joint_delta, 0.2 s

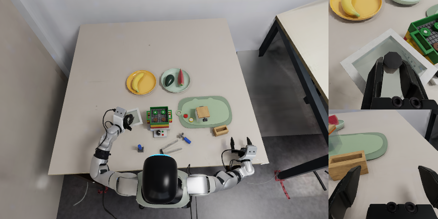R joints -9 -42 -36 72 32 -26 66, 269 -420 55, 100 2 -7, 2 -100 -6, 82. L joints -24 59 -3 -12 -59 55 -10, 365 177 133, 76 -40 -50, -46 -89 1, 22. Camera -99 -18 1095, 47 1 -88, 1 -100 -1

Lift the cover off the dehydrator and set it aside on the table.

L546457441633628332419478
